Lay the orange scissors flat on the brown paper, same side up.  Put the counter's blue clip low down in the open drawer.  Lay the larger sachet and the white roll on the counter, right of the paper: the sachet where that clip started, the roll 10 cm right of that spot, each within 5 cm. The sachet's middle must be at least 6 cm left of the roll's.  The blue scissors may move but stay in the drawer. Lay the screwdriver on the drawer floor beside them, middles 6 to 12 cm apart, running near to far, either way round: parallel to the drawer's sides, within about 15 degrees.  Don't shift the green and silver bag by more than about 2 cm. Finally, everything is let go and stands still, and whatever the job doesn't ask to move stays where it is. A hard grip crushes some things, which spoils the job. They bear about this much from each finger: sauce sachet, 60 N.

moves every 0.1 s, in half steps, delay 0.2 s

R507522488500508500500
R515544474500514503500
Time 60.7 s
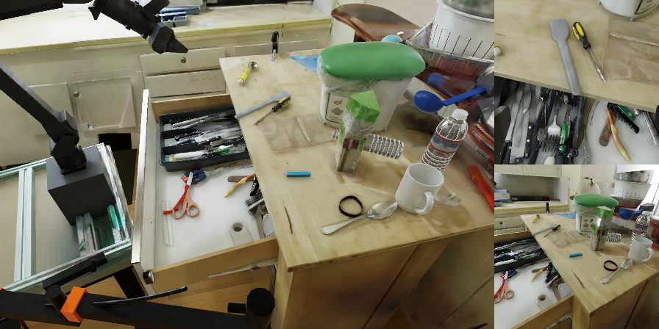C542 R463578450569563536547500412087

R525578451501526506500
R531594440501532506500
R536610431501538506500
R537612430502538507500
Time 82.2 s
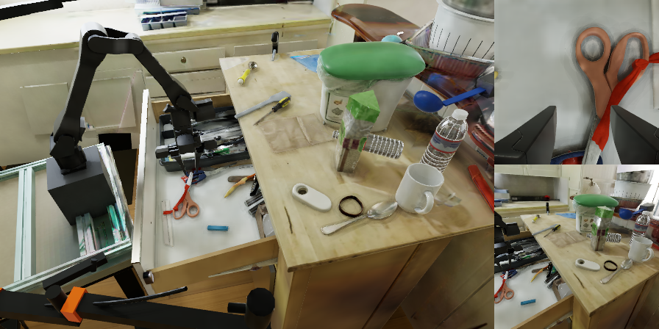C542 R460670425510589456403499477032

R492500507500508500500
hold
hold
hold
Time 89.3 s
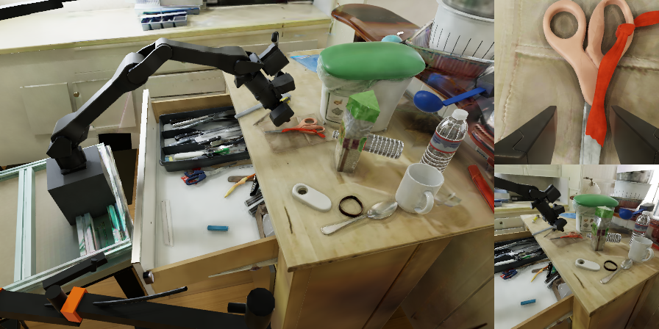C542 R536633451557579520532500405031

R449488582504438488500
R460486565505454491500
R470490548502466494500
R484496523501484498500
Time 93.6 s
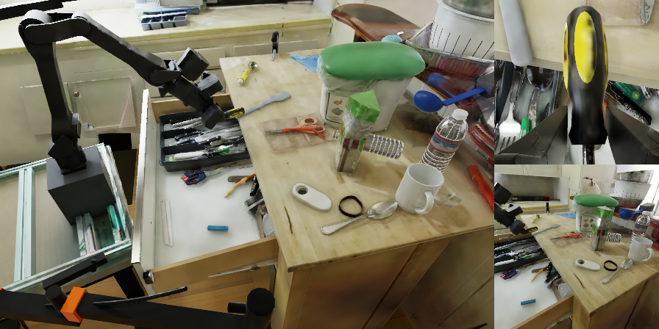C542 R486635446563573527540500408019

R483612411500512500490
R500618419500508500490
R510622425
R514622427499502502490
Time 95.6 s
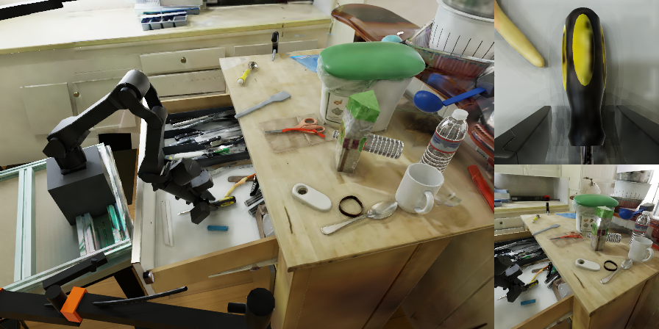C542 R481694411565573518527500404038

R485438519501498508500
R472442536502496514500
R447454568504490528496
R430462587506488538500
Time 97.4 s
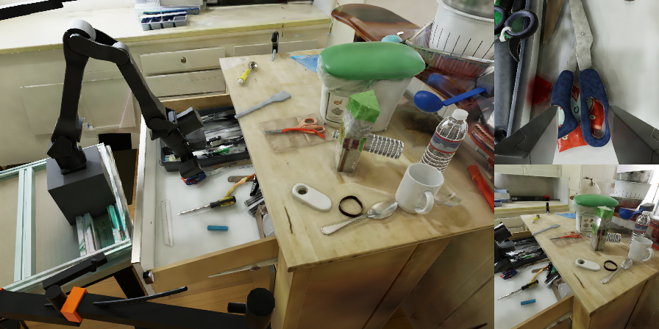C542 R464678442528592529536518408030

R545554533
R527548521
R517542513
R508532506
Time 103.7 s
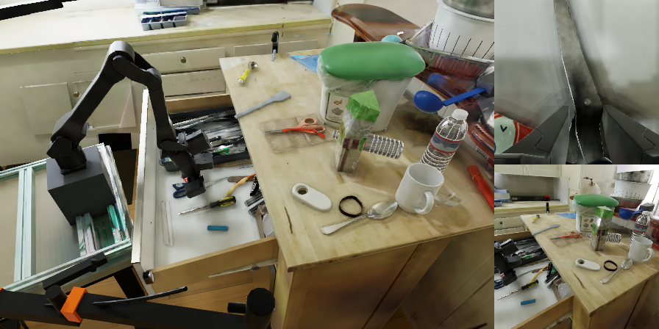C542 R466695433530594515528507404017

R502498478498476499490
R502498478498476499490
R502498481498478499490
R500500490500488500490
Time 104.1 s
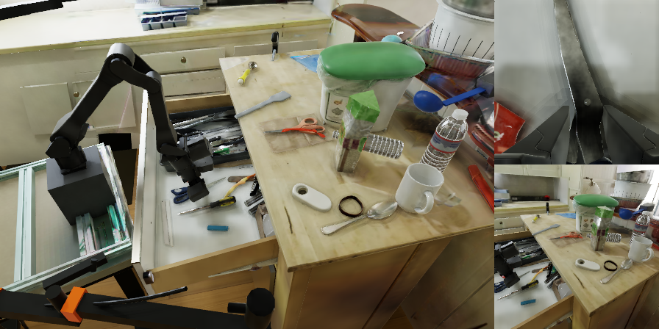C542 R466695429526594520543507410017

R500500497
hold
hold
hold
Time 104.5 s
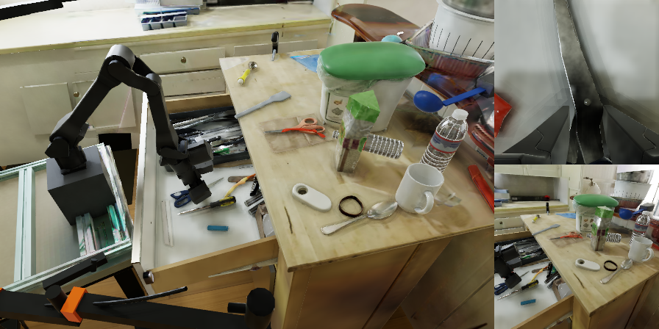C542 R466695428525594522550507413017

R501498498500500500516
R501498498500500500516
R503496500500500500514
hold
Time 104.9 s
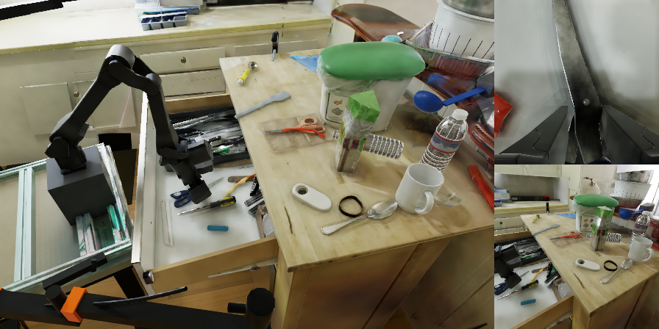C542 R466695428525594522550507413027

R502474501500498500500
R500452503500496500500
R499458512498474499495
R498476519497454498495
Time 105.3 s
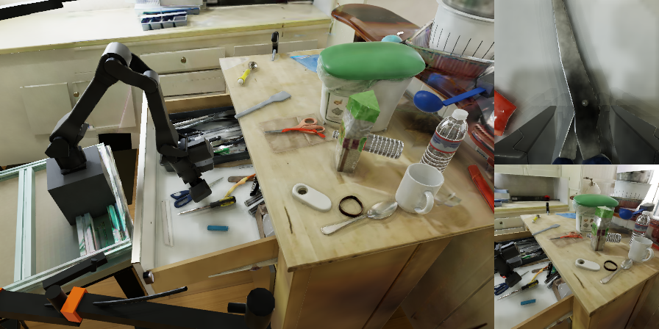C542 R467691428525594522550507414031

R499490527495436496490
R500498530494428495500
R498502532494424495490
R498502532495424496500
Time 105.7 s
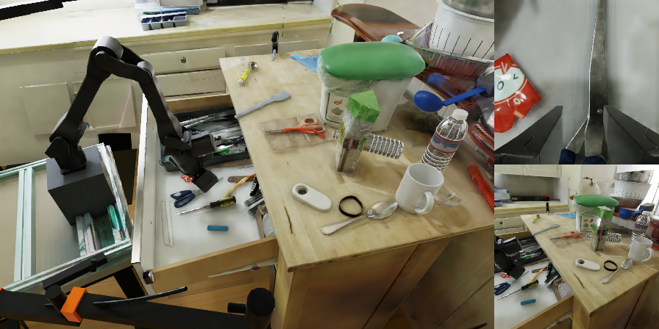C542 R467687432518594528576505435020

R498502532494424498491
R498502532494424498500
R497504530495426496495
R498506529495430496500
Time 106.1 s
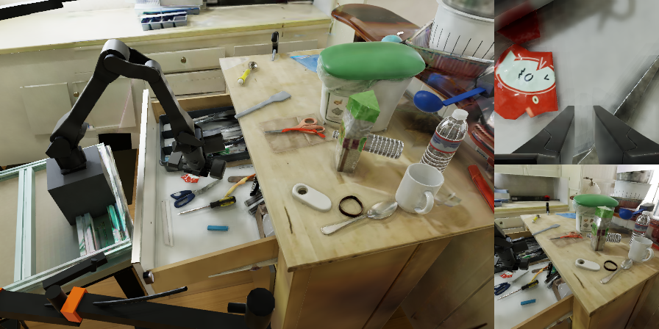C542 R467687438503595532598503482007

R498522519497454498496
R500536510498476499500
R497538500499494502500
R500528500
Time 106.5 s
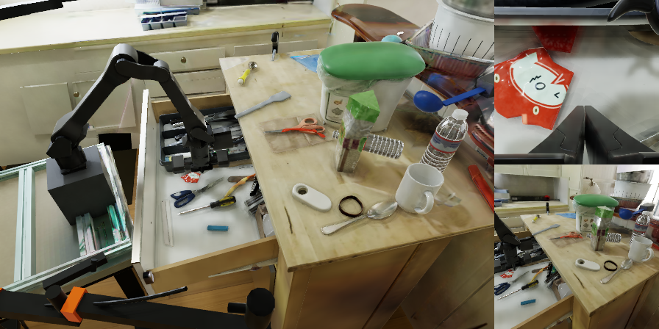C542 R466690443492595530597501523000

R501512498
R501504498
hold
hold
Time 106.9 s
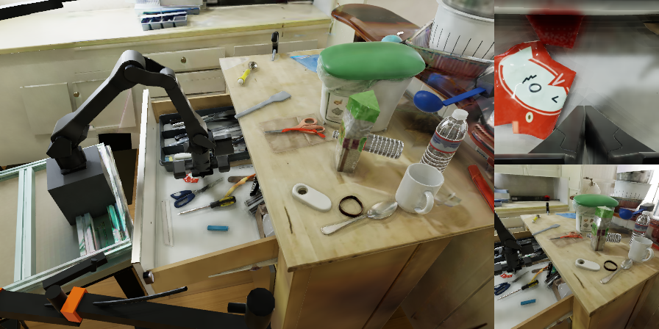C542 R466695443491595529597501524000

hold
R492502494
R483502492
R479502488
R480502487
R480502487
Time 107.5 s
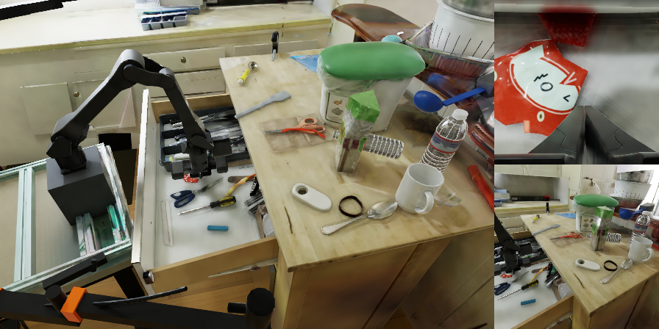C542 R464695442491595529597502524000

R480500487
R478500486
R480500487
R489480494500500500514
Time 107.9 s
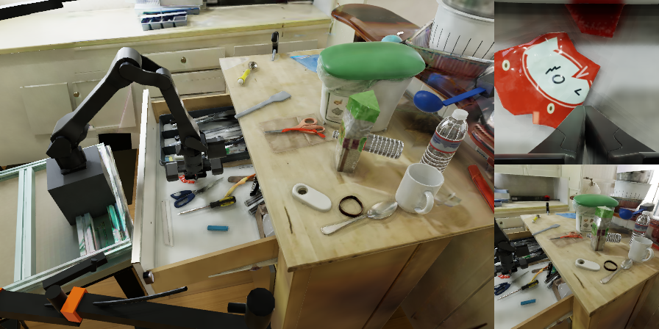C542 R460695440491595529597502524000

R493458499500500500513
R494458505503500500533
R485470506504500501517
R482480507503500502533
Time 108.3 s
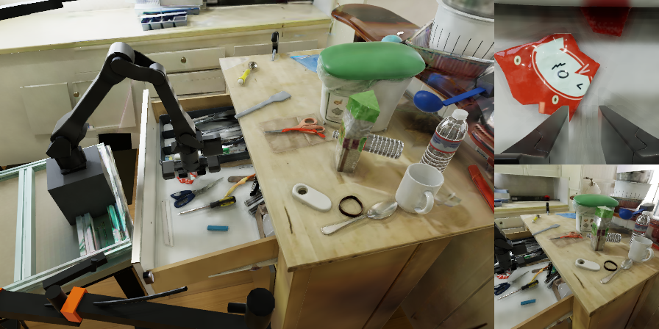C542 R458690439492595530597501524020

R483480509504500501519
R482480507504500501533
R481480508506500502518
R491488505504500501511
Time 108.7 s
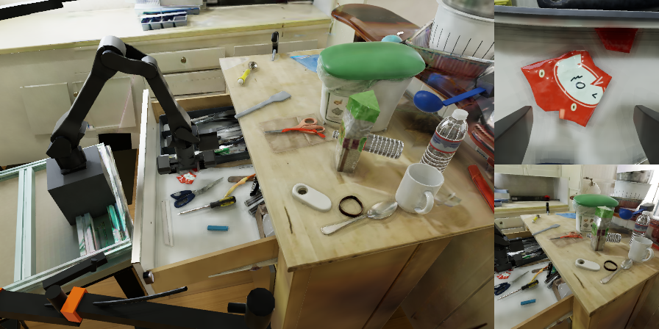C542 R455685440491594532597501524064

R496496502
hold
hold
hold
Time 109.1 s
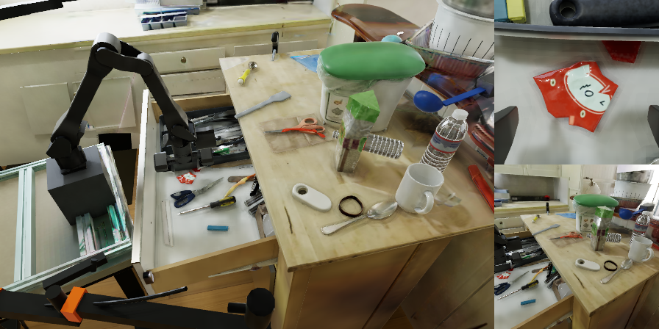C542 R453683441490593534597501524078

R498512503502484501500
R496526505505468504500
R497536510508462503500
R493542512509466505500
R492538514506480502500
R493534515502492501500
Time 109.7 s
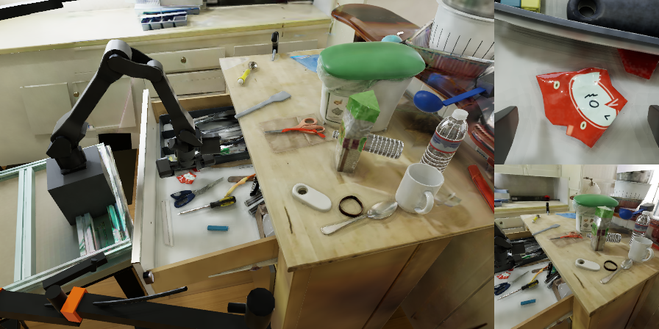C542 R453688442481592535590502543078

R497524510
R498516506
R498508503
R500504503
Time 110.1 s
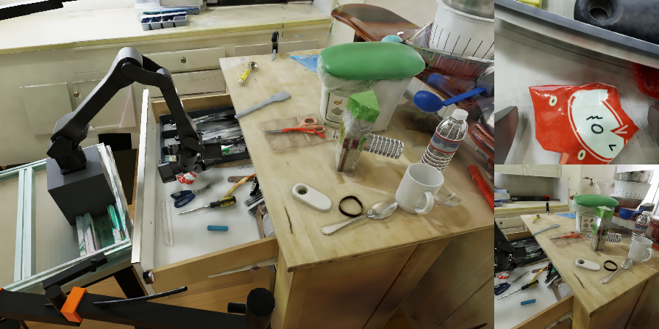C542 R451694445478591536587502549078

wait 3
R500502500
R500502500500500500495
R498502499500500500495
R500502500500500500490
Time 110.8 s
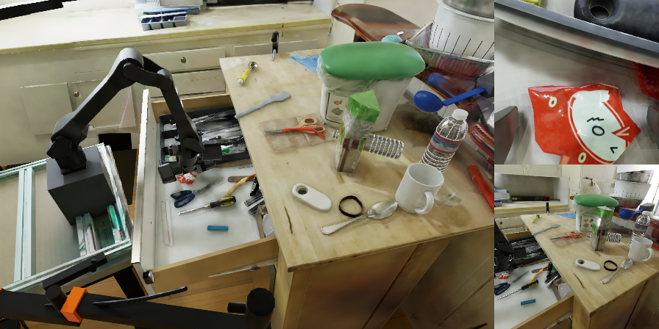C542 R451695445478591536587502548076

R498500499500500500490
R498500499500500500495
R497502498500500500490
R500500500500500500495
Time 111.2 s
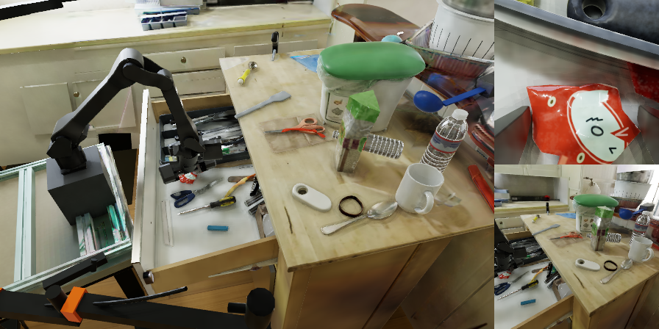C542 R452695445480591536587500549063

R500500500500500500490
R497500500500500500490
R500500500500500500495
R500500500500500500490
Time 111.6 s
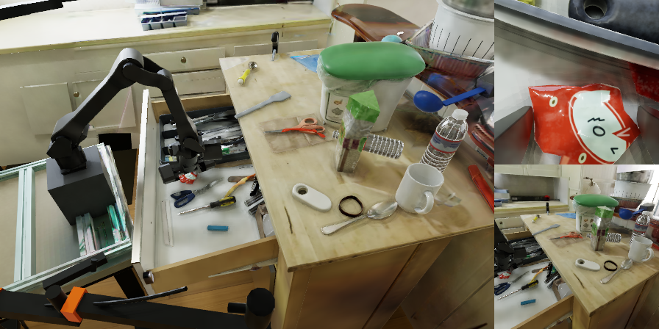C542 R452695445480591536587500548060

R502500501500500500495
R500502500500500500495
R500500500500500500495
R500500500500500500505
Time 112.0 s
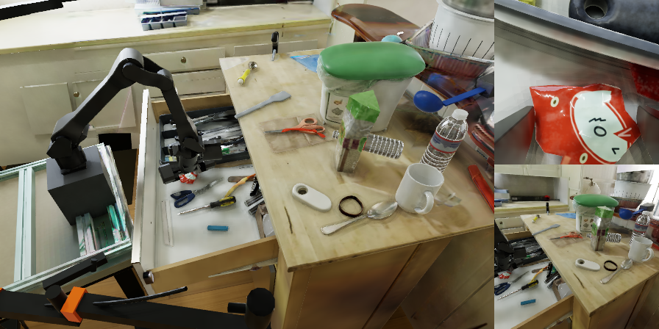C542 R452695445480591536587500548058

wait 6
R501492496
R501484496
R506476492
R510472490
R506482495
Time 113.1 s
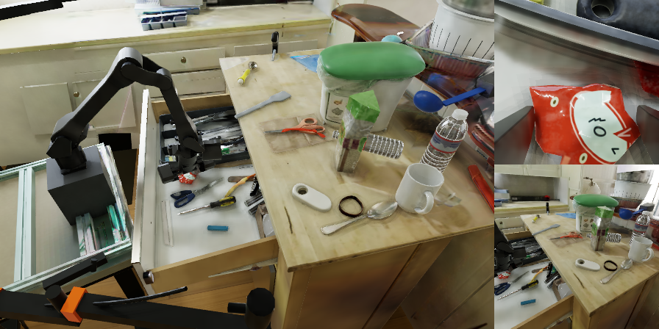C542 R451694444479591536587502548058

R504492498
R504498501
R503498502
R503498502
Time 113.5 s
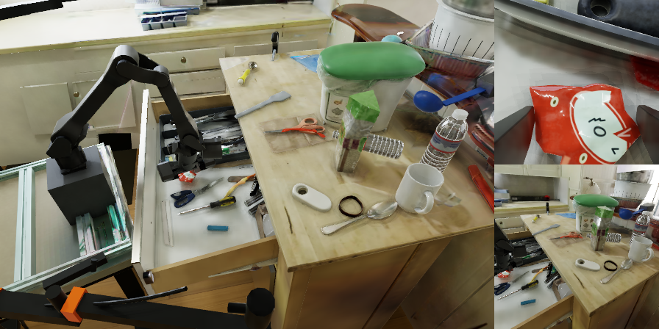C542 R452691443478591536587502548058

R503496502
R503498502
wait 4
R506476489
R510452480500502500500
R530428465501520498500
R543420455503538500500
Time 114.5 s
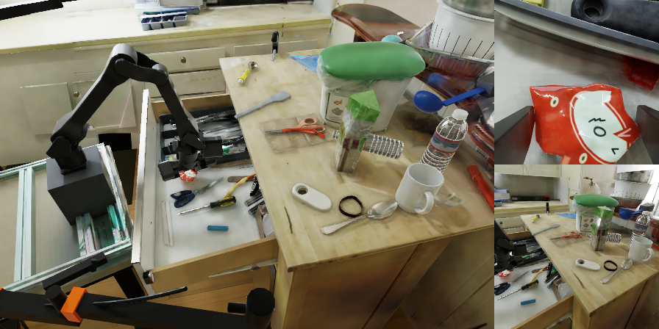C542 R453688442479591536588501548058

R558408441504558498500
R567400436502570497500
R576398435504576495500
R581400434504578495500
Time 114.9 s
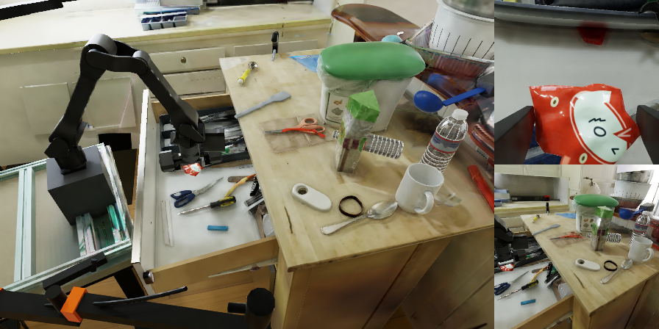C542 R463671433492591542598499521058

R589408437508578496500
R593412443511576496500
R600422446511576496500
R606428451509578495500
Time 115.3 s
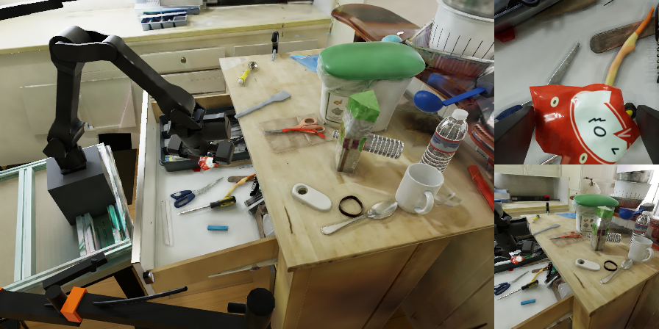C542 R480653421517589541595497468058

R616438455508578496500
R620446459508578496500
R628456462508578496500
R630462467508576496500
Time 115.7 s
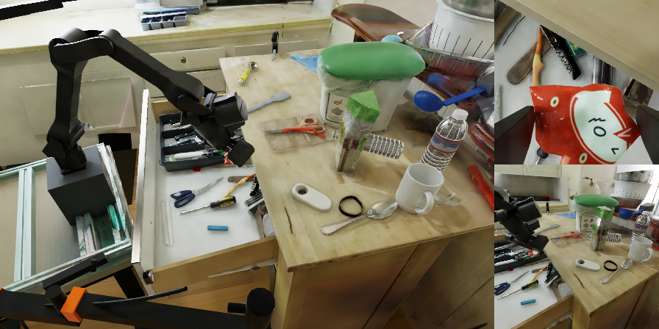C542 R502640411540587530564497423058

R626466468508572496500
R619468471508568496500
R594492480505550496500
R569514486504534498500
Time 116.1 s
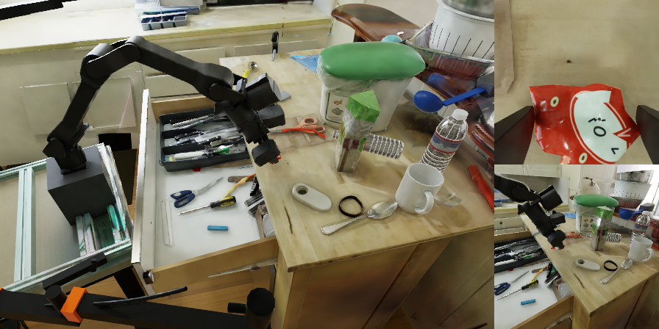C542 R527633405552585508518498402058

R543542493503516500500
R529554495
R516548499
R508534499
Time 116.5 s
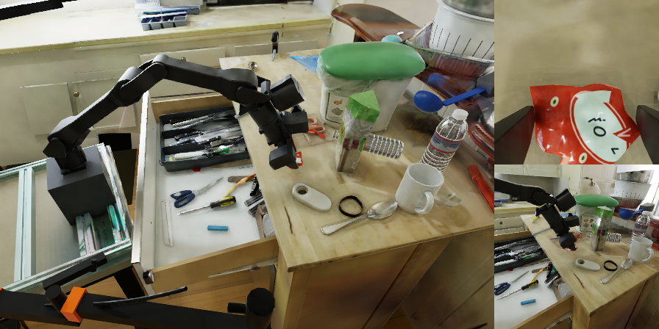C542 R540638403554584499497500400058

R504514501
R503506500
hold
hold
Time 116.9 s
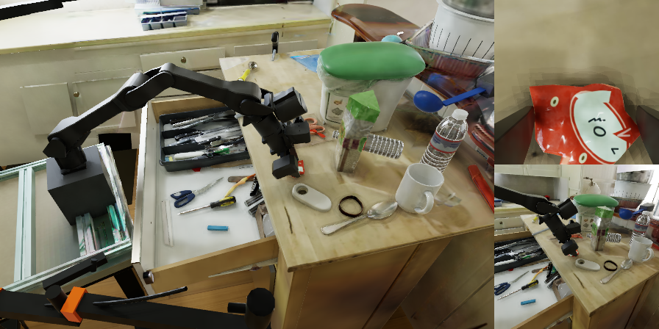C542 R542644403554584499497500400058

hold
hold
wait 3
R499500502500500500520
R498496499500500500520
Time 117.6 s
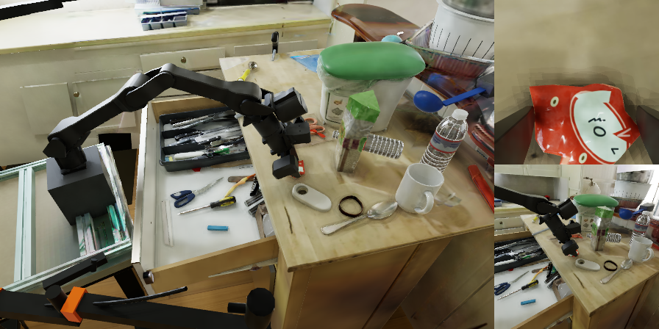C542 R542644403554584499497500400058

R498496499500500500512
R500494500
R494480501
R489462501
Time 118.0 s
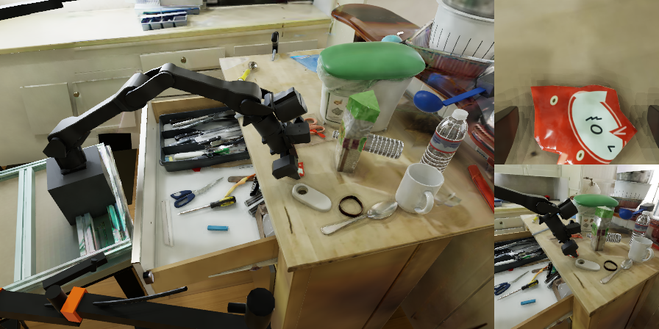C542 R541644403553585499497500400077

R479436501
R469420501
R463416502499500502507
R463418502500500500507
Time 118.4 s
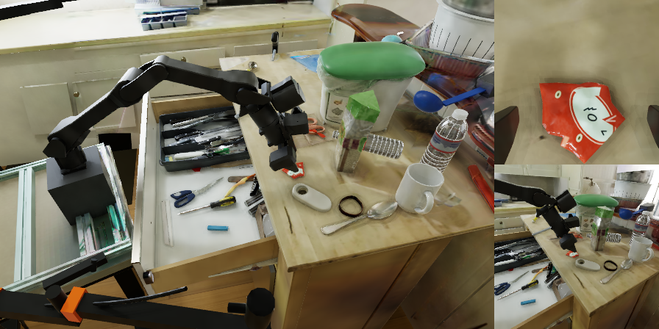C542 R538633403554584499497500400077

R472440501500500500505
R480460500
R492480501
R497494500
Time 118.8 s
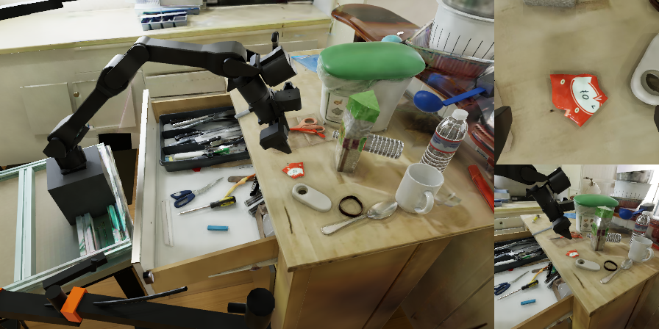C542 R533620403554584498497500400085

hold
hold
hold
hold
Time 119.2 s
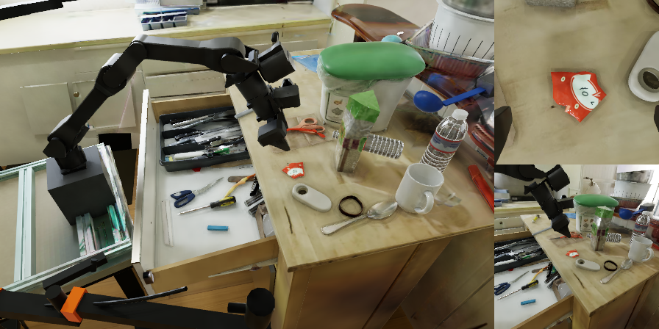C542 R532619403553585498497500400085

hold
hold
hold
hold
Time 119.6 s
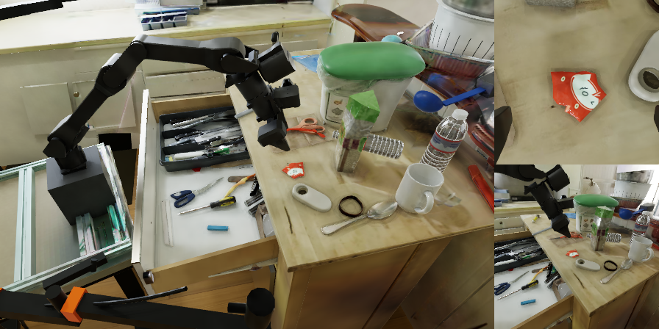C542 R532619403553585498497500400085

hold
hold
hold
hold
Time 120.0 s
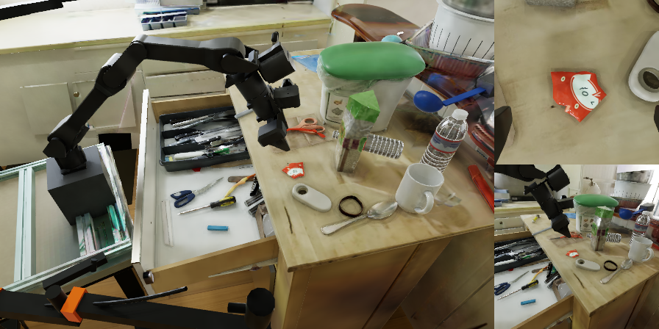C542 R532619403553585498497500400085

hold
hold
hold
hold
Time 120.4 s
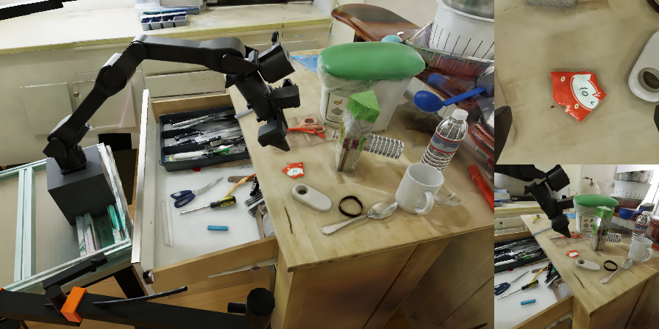C542 R532619403553585498497500400085

done
